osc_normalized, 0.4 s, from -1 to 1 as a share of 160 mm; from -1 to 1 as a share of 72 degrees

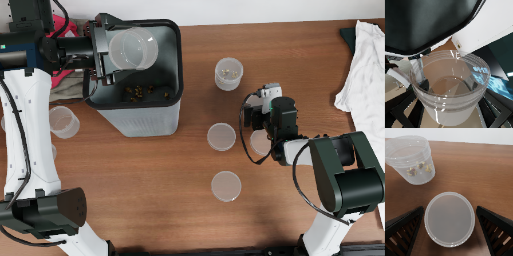R 443 -188 23, 81 11 -58, 13 -99 0, 94. L 400 131 389, 28 -89 -35, 86 7 51, 79. Camera 26 37 922, 36 -1 -93, -4 -100 0

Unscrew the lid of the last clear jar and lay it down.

[0.177, 0.352, 0.378, -0.014, 0.060, 0.084, -1.00, 0.004, 0.014, -0.002, 0.000, 0.000, 0.000, 0.19]
